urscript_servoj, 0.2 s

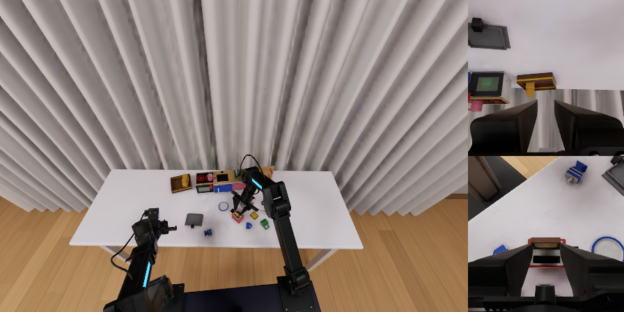R joints 15 143 110 -78 -32 55, 350 -50 71, -44 44 -78, 71 71 0, 33. L joints 20 59 18 1 14 13, 285 312 154, 77 2 -64, -2 100 1, 18. Camera -112 -5 1016, 68 -4 -73, -6 -100 0
servoj([0.2575, 2.4996, 1.9196, -1.3655, -0.5605, 0.9513]) # right
rq_move(156) # right
servoj([0.3422, 1.0276, 0.3150, 0.0093, 0.2455, 0.2249]) # left
rq_move(201) # left

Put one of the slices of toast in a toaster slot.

servoj([0.2568, 2.5159, 1.9119, -1.3436, -0.5657, 0.9594]) # right
rq_move(195) # right
rq_move(203) # left
